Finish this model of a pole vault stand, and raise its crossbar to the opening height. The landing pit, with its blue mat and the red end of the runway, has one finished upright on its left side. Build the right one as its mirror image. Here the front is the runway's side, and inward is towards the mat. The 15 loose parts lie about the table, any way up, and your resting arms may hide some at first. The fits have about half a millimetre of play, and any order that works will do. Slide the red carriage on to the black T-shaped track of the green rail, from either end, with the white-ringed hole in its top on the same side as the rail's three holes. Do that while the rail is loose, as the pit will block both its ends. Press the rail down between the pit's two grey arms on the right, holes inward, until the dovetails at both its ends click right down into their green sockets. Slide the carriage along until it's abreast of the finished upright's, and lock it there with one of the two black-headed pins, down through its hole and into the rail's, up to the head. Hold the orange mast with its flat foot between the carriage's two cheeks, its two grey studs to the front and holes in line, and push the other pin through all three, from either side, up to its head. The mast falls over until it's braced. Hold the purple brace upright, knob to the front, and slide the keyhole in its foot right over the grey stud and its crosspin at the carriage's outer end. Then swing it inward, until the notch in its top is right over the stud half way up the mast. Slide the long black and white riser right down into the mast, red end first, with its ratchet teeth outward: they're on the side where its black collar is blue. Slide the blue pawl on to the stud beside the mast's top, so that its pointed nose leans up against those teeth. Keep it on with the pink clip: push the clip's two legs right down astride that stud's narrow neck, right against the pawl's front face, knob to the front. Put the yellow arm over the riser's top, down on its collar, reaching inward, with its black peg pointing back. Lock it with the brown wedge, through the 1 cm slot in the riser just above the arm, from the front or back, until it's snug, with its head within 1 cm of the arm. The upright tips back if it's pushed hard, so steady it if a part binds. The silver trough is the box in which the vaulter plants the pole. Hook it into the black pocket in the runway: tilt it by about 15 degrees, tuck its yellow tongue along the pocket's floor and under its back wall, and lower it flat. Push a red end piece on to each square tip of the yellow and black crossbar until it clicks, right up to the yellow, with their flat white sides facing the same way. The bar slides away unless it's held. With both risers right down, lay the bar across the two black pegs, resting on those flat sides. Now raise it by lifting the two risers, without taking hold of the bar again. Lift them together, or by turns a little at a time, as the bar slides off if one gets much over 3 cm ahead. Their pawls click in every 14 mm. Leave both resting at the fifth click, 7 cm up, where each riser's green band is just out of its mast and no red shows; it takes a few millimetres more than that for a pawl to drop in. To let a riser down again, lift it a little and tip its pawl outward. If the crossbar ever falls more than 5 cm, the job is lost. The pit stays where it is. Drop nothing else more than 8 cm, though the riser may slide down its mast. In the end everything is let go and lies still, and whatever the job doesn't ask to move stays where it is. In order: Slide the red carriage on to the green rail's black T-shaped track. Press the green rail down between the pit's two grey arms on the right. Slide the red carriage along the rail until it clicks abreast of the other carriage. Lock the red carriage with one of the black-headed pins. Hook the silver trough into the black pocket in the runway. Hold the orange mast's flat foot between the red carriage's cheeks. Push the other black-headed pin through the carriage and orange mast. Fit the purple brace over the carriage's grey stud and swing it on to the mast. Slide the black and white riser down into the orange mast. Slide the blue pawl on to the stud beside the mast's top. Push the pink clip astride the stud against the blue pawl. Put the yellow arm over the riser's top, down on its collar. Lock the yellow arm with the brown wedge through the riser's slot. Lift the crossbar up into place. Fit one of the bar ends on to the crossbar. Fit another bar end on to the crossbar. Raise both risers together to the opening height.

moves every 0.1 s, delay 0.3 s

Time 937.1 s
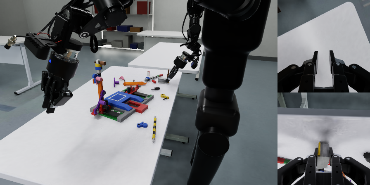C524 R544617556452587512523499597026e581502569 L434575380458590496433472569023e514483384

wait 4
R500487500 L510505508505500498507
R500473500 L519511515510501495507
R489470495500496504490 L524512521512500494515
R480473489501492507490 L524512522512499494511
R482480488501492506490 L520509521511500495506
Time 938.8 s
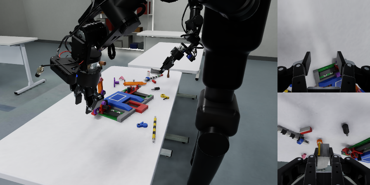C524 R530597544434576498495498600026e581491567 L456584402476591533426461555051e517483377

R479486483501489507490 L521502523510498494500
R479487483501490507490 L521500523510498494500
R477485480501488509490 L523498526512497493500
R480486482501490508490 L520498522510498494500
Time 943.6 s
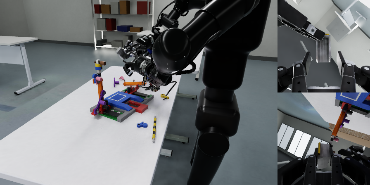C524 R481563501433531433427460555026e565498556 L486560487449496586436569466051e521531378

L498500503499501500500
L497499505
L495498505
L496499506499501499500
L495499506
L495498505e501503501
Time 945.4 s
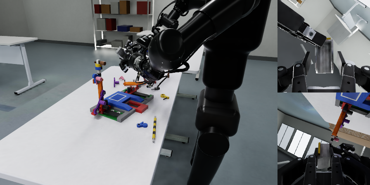C524 R481563501433531433427460555026e565498556 L481559496452499588436569466051e519532384

hold
L499500500500500499460
L499500500500500499460
L500499500500500500462
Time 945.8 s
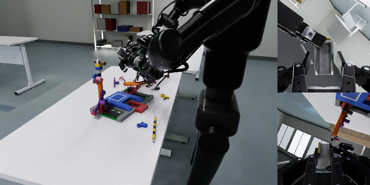C524 R481563501433531433427460555026e565498556 L480559496452498588436569466051e519532384

L500499500500500500467
L500500500500500500467
L500500500500500500467
hold
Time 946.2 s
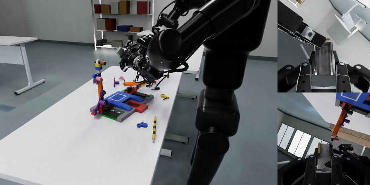C524 R481563501433531433427460555026e565498556 L480559496452499588436569466034e519532385

hold
hold
hold
R500501500500500500520
R500501500500500500520
R500500500500500500516
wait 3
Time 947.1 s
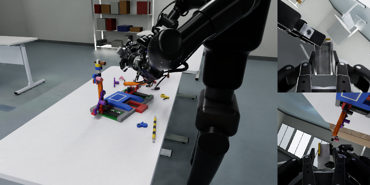C524 R481563501433531433427460555044e565498556 L480559496452499588436569466034e519532385

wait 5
R503499502
R506498505
R508496510
R508495512
R505497509
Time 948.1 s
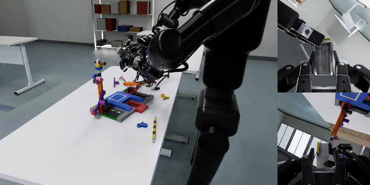C524 R482563501433531432426460555044e566497557 L480559496452499588436569466034e519532385

R504498508
R505497507
R505497508
R505497507
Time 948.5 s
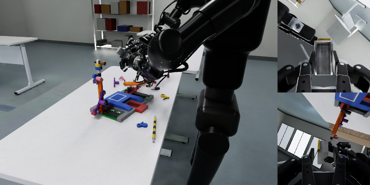C524 R485561504433531433426460555044e568496559 L480559496452499588436569466034e519532385

R505498507e509501508
R505498507e509501508
R504499507
R503500504
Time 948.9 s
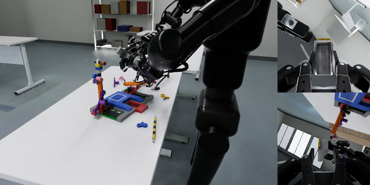C524 R487560506433531432426460554044e570495560 L480559496452499588436569466034e519532385

R501501502
hold
hold
hold
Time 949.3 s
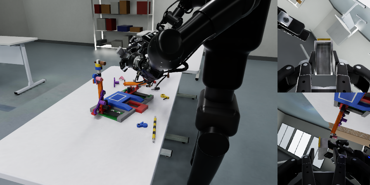C524 R488560507433531433427460555044e573494562 L480559496452499588436569466034e519532385

hold
R504501513499505499500
R508501524497509497500
R511502532497512496500
R511501536497514497500
R508500527497511497500
R508500527497510497500 L508493505499503503490
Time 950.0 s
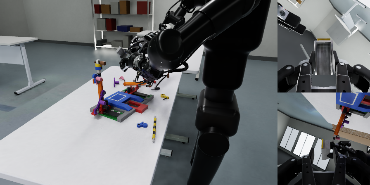C524 R491560515427531439432464564044e577493565 L480559496452499588436569466034e519532385

R510501531497512497500 L515486510499507506490
R508501528497511497500 L513485510499507506490
R509501527497511497500e521500509 L516485511499508507490
R511501531497512497500e523500509 L523482515498510509490
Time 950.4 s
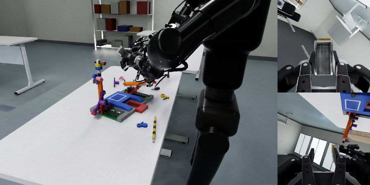C524 R494561528419532451442470576044e584492569 L483556498456498590432566468034e518531385

R510502528497511497500 L521485513498509508490
R509502528497511497500 L521486512498509508490
R511501532496512497500 L524487513498510510490
R510501528497511497500 L520488511498508508490
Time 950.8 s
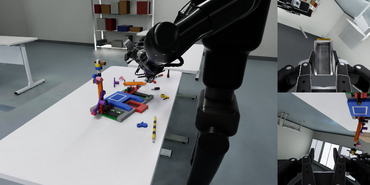C524 R498561539414534463454475585044e592491572 L492550503468496595422558476034e516527386

R510502527498511497500 L521491510498509508490
R511501531497512497500 L526490511498511510490
R509500527497510497500 L521492509498509508490
R509500527497510497500 L522493508498509508490
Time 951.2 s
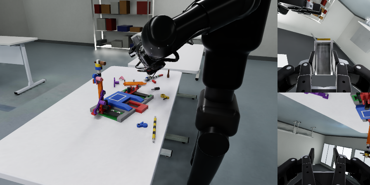C524 R502562550410537475467481592044e598490573 L501546508481495598413547485034e513523388

R510500530497512497500 L526495508497511510490
R509501526498510498500 L522495507498509508490
R509500526497511498500 L522496506498509508490
R511501531496513496500e517500501 L526498506497511510490
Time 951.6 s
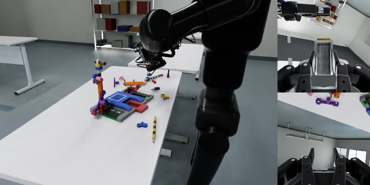C524 R506563563409540489482486597044e604489574 L510543511496498600406534497034e512520390

R509500526497510497500e515501501 L521498505498509508490e498497503
R510501527497510498500 L521500503498509509490e499497503
R512502532497513497500 L525501502497511511490
R508500524498509498500 L519500502498508508490
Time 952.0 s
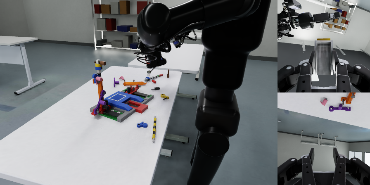C524 R509563573410544501496491600044e609488574 L519542513509501600403523508034e510516392

R502498509499503500500 L519502501498509509490
R499498502 L525507499496512512490
R499498500 L526508498495513513490
R499498500 L525509497496513513490
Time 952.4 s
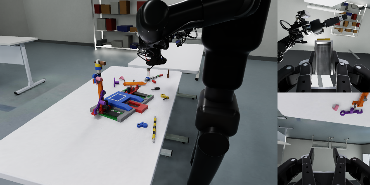C524 R512564582412547510508494600044e612488574 L528543513522507597403510521034e509514394

L523512495496513514490
L521514494495512514490
L518515492495512514490
L518516491496513513490
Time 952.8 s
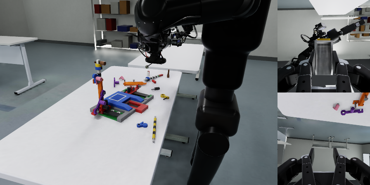C524 R512564582412547510508494599044e612488574 L539548512537519591408493539034e508509397

L514518490496512514490
L510520489495512514490
L508520488495512514490
L505521488495511515490
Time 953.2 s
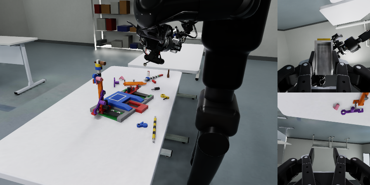C524 R512564582412546510508494599044e612488574 L546555508547533582420478555034e507505400

L503522486495511514490
L502522485495512514490
L498523486495512515490
L495523486495511515490
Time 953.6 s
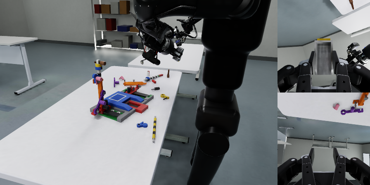C524 R512564582412547510508494599044e612488574 L549564502552549570436468570034e507500404

L492523485495510515490
L490523485495511515490
L487523485495511515490
L485522485496511515490
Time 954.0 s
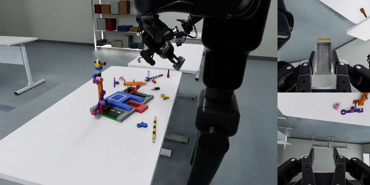C524 R512564582412547510508494599044e612488574 L548574495551565557457462582034e507497407

L483521485496510515490
L481521485495510515490e503486516
L478520486495510515490e504485519
L476519488496511516490
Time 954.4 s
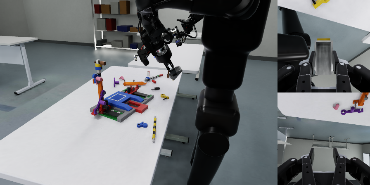C524 R512564582412547510508494599044e612488574 L542583488543578545480460589034e507493412

L474518488496510516490
L473517489496510515490
L470515490496510515490
L469514490495510516490e505493516
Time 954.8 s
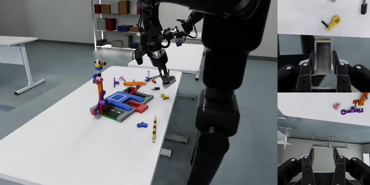C524 R512564582412547510508494599044e612488574 L532592481530590533503465594034e509490417

L468512491496510516490e506493516
L467511493496510516490
L465510494496509516490
L465508494496510516490
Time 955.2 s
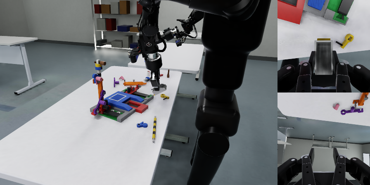C524 R512564582412547510508494599044e612488574 L520598477513596524524474593034e510488422

L464507495497510516490
L468506498497508514490
L479504500498505510490
L482503500498505508490
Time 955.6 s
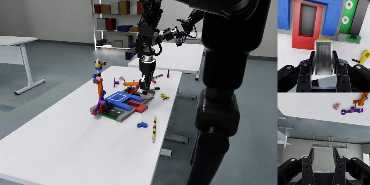C524 R512564582412547510508494599044e612488574 L505602473494598517542487590034e512487427

L482503500498505508490e499507501
L483503500499504507490e498507499
L488504500500502505490
L490502501500501504490
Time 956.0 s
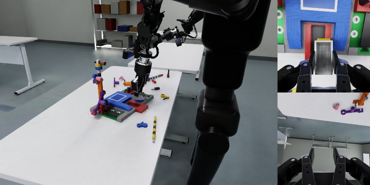C524 R512564582412547510508494599044e612488574 L497604473482597515551497586034e513488429

L496504502
L497506501
L499507501
L499507502
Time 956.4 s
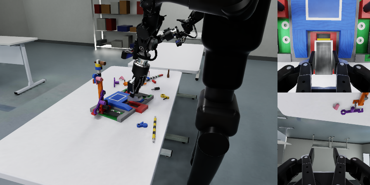C524 R512564582412547510508494599044e612488574 L493605472478596515553499585034e512491430

L498507502
L498504502e497508496
L499501502e497505495
hold
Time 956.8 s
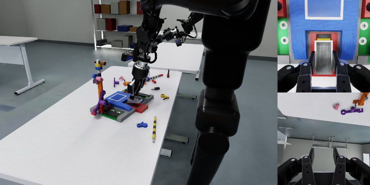C524 R512564582412547510508494599044e612488574 L493608472478596514553499585034e512493430

L498500500
L498500500
L498499501
L498499501
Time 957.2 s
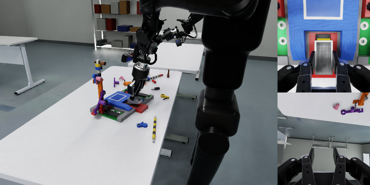C524 R512564582412547510508494599044e612488574 L493609473478596515553499585034e511494429

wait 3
L499500500498501501490
L499500500497502502490
L501501501497502502490
L501501499496501502490
L501501499496501502490
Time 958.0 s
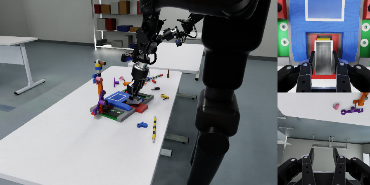C524 R512564582412547510508494599044e612488574 L493608473476596513554501584034e512494430

L500501500496502501490
L500501500496502501490
L500501500496501502490
L501501499496501502490
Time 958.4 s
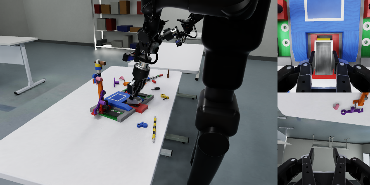C524 R512564582412547510508494599044e612488574 L493609473474596509555507583034e513495433

L501501499496502502490
L501501500497501501490
L501502500
L500503500
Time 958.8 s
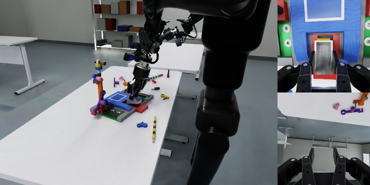C524 R512564582412547510508494599044e612488574 L492609472471596505556513582034e514495435

L501504499
L501502499
hold
hold
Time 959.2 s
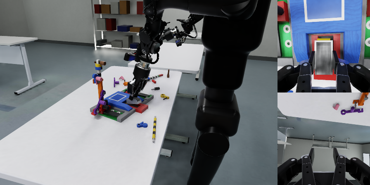C524 R512564582412547510508494599044e612488574 L492610473471596504556514582034e515496436

hold
hold
L501501500
L501502500
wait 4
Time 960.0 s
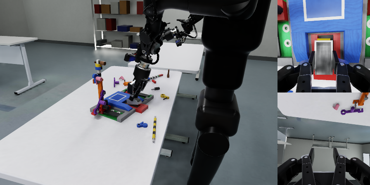C524 R512564582412547510508494599044e612488574 L493610472471596503556514582034e515496436

L500501500
L499501500
hold
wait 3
L501501500
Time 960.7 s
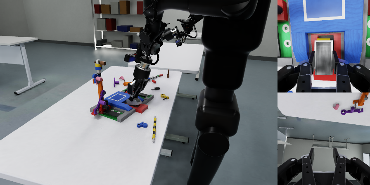C524 R512564582412546510508494599044e612488574 L493611472471596503556514582034e515497437

L500502500
hold
hold
hold
hold
hold
L501500499
L501500500
L502500501
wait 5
L501500501
hold
hold
hold
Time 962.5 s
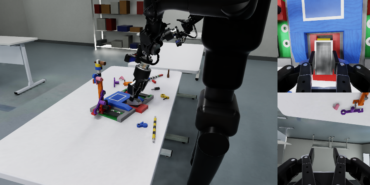C524 R512564582412546510508494599044e612488574 L493611473471596503556514582034e515497437

hold
L500500501
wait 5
L501500501
L501500502
L501500502
hold
hold
hold
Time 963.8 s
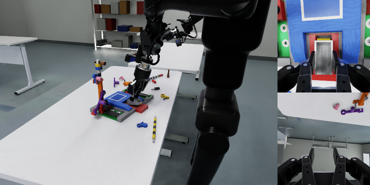C524 R512564582412546510508494599044e612488574 L493611473471596503556514582034e515497437

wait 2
L500500500504499498508
L499499498507498496500
L499500498509498494500
L498501498508498495500
L499500498505498497500
hold
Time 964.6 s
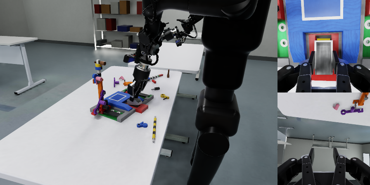C524 R512564582412546510508494599044e612488574 L493611473476596510555505583034e513497433

hold
hold
L499502499
L499504499
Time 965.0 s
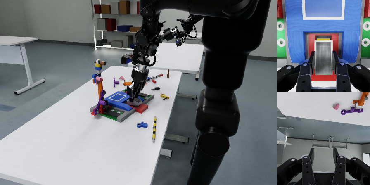C524 R512564582412546510508494599044e612488574 L493611473478597514554500584034e512497430

L499503499
hold
hold
hold
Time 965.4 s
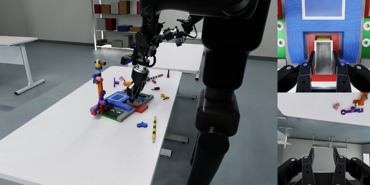C524 R512564582412546510508494599044e612488574 L493612473478597514553499584034e511497430

L499501499
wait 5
L499501499
L499502499
hold
hold
hold
hold
L500500500
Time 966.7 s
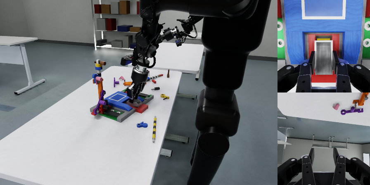C524 R512564582412546510508494599044e612488574 L493613473478596514554500584034e511498430

L501500500
L501501500
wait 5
L500501500
L500502500
hold
hold
hold
hold
L500500500500501500490
L501499500
L500499501
L498499502
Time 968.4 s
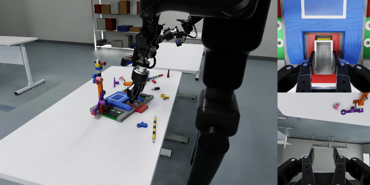C524 R512564582412546510508494599044e612488574 L493613473478596514554500584034e512498430

L497499503
L497500503
L498500502e498505495
L498499502e498505495
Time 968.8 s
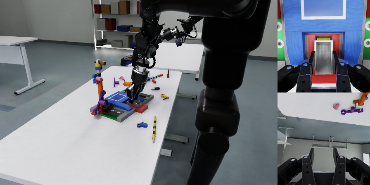C524 R512564582412546510508494599044e612488574 L492613473478597514554500584034e511499430

hold
hold
hold
hold
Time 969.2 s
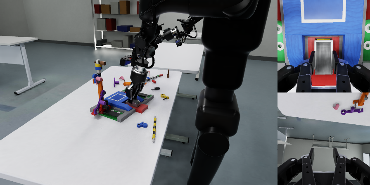C524 R512564582412546510508494599044e612488574 L491613474478596514554500584034e511500429

L499500501
L498500502
hold
hold
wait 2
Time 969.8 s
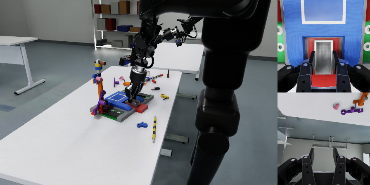C524 R512564582412546510508494599044e612488574 L491613474478596514554500584034e511500429

L500500501
L499500501
hold
hold
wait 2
